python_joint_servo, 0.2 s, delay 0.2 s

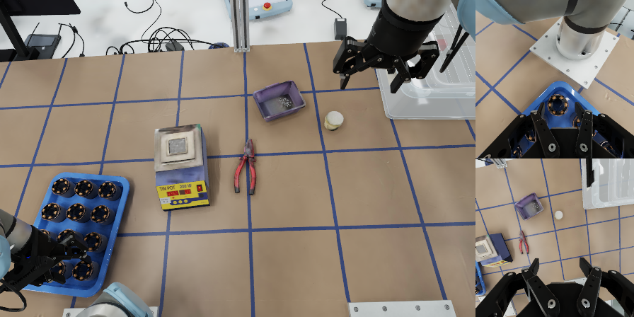R joints 91 -89 84 -87 -91 11, 509 -242 365, 0 -1 -100, -18 -98 1, 87. L joints -41 -75 -142 -75 94 190, 217 448 71, -30 -23 -93, -61 80 0, 70. Camera 179 -8 793, 41 4 -91, -3 -100 -6
right.servo_j([1.583, -1.547, 1.468, -1.519, -1.586, 0.197])
right.gripper.move(0.087)
left.servo_j([-0.720, -1.312, -2.471, -1.301, 1.644, 3.315])
left.gripper.move(0.070)

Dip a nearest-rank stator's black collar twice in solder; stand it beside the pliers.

left.servo_j([-0.730, -1.352, -2.508, -1.224, 1.639, 3.307])
